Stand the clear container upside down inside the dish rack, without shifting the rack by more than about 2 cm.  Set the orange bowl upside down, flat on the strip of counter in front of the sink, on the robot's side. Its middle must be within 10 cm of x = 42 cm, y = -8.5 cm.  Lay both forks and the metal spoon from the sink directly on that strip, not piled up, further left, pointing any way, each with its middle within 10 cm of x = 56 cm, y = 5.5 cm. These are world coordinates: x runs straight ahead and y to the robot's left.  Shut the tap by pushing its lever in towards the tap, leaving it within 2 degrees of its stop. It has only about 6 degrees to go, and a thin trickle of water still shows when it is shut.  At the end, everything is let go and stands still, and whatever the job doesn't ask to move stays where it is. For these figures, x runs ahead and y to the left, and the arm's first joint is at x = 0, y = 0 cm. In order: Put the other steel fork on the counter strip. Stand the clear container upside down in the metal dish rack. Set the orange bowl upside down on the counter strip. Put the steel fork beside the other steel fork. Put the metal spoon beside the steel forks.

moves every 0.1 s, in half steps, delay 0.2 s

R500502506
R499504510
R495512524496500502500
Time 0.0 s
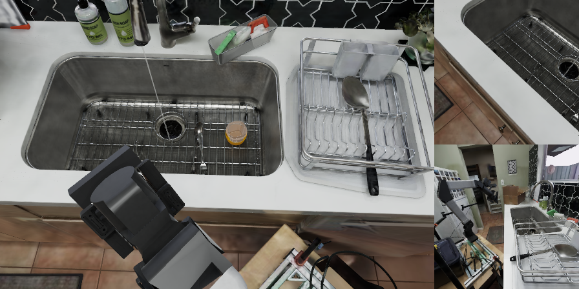C563 R469635284449569551570500571073

R494520536492500502500
R489534555488498503491
R482548565484496503491
R481548559484494503500
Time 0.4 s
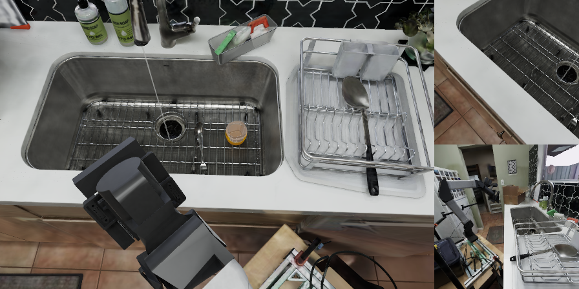C563 R469635288448568552572502569069

R479548559482492505495
R478546563484492507492
R476548573484492509500
R483544549484492505500
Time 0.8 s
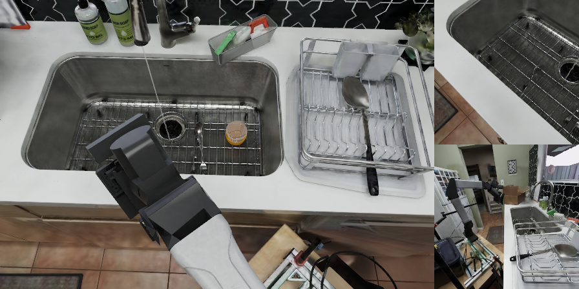C563 R467640298448570548573508568059

R483544549484492505493
R479542557484492507493
R480548571484492507500
R485550551484494505500
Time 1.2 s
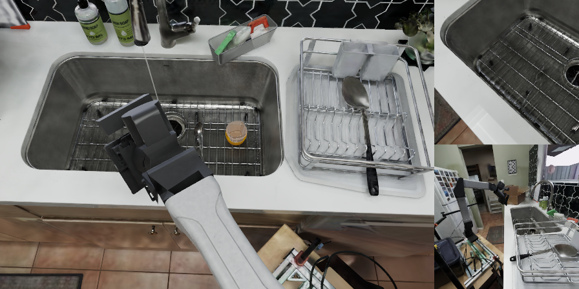C563 R465645310444570544572516567049

R485552549484492505493
R481548557484492507493
R482552571482494507500
R491554549484494505500
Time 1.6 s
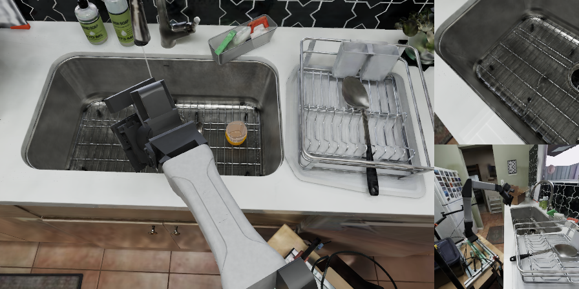C563 R463650319441571540571522567045

R489564545482494505491
R483566547480494505491
R480572561478494505500
R490570541480496503500
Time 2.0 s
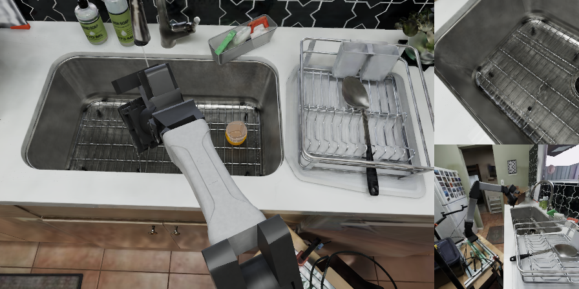C563 R461654330438570536570528566035

R490580531480498503495
R488588527478498503495
R482598533474498504500
R489590519476498501500
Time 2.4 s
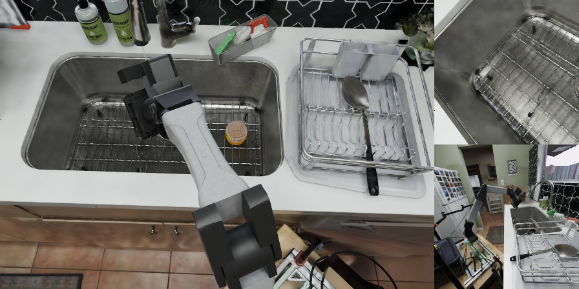C563 R458661339436571531569534564029

R490600505476498499500
R490602497476500499500
R484610497474500500500
R488598493476500497500
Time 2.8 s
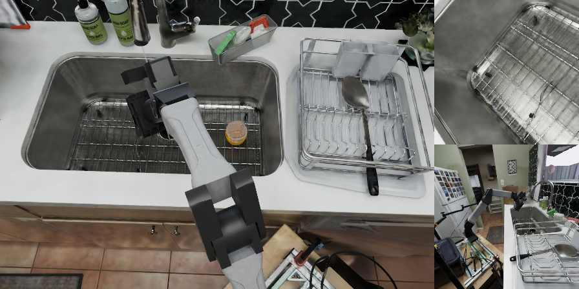C563 R455672344435572525568539562025

R489604485476500497500
R487606479478498497500
R483614479478498497500
R485600477480498497500
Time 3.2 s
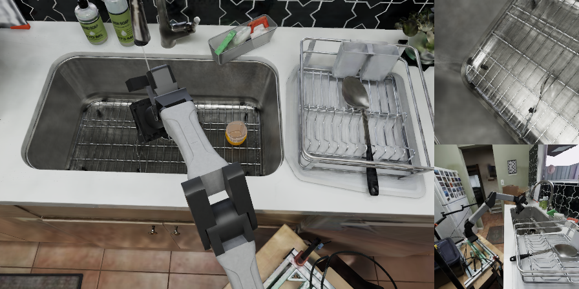C563 R454684345436575519569544558025

R482600473478498495500
R480590473480498497500
R480588473482498497500
R484586471480498497500
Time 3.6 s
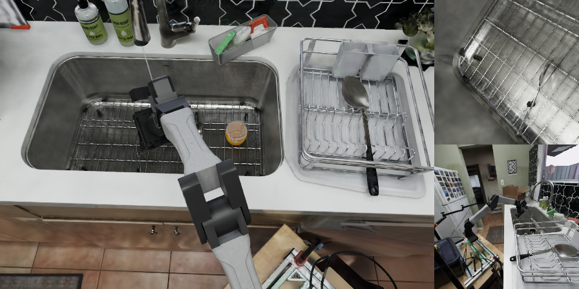C563 R453695344437577515570546555025

R489570475484498497500
R491562475486498497500
R491558475486498499500
R491560475486498499500
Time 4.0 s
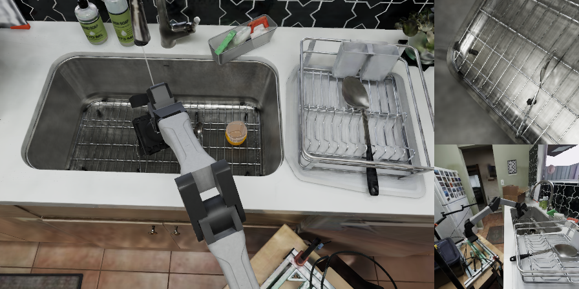C563 R451702343438578512570548553025

R491564475484498497500
R491564475486498497500
R490562473486498497500
R492560472486498497500
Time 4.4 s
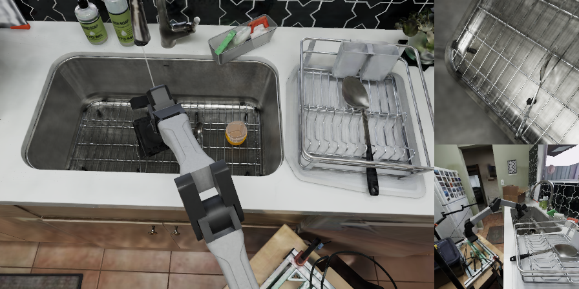C563 R451704343438578511570548552025

R493558474486498497500
R495554474486498497500
R496548472488498497500
R496544474488498499500
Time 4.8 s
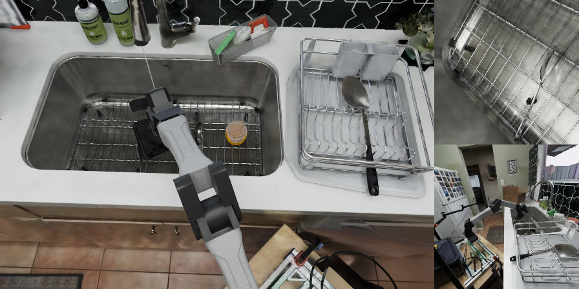C563 R450707343439578510570549552025

R496544472488498499500
R496544472488498499500
R496542474490498497500
R499536478490498497500
R501524486494498498500
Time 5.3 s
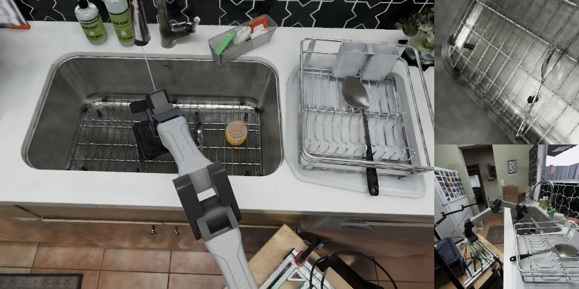C563 R450709342438578508570550551025

R504510494
R504496502
R504494502
R504494502
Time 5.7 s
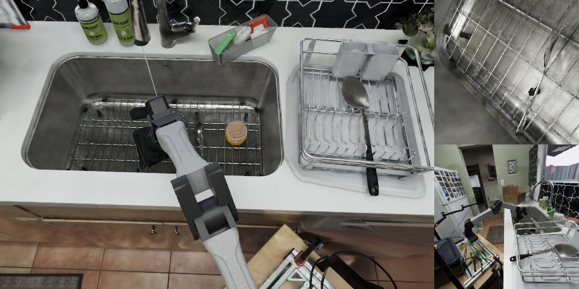C563 R449713339439579504570551550025

R504494502
R502490506
R500488508
R500488508
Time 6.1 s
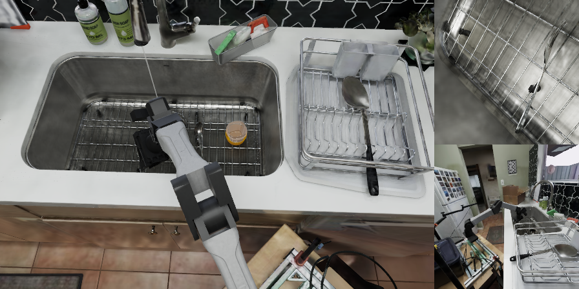C563 R450714338440580503570551549025

R498488506
R498488506
R498488506
R498488506
R498488506
R498488506
R498490506
R498490506
R498490504
R494494504
R492500504
R486512507504502500500
R482526507
R472552506504506498500
R462580500504508496500
R467592490498508492500
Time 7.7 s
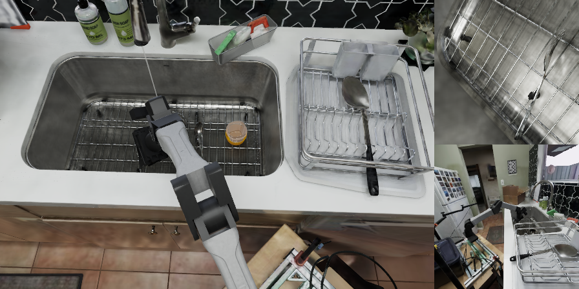C563 R448713340438578507569551551025

R475620475489508489505
R483630475489508487505
R491620480491510488500
R497604482491508488500
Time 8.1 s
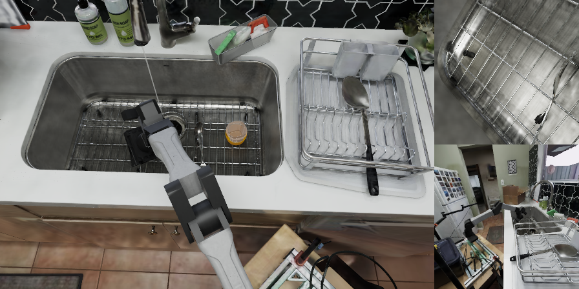C563 R441718342437577512569549554028

R499588484493508490500
R503582484494506492500
R505584480492506492500
R508584473489504491500
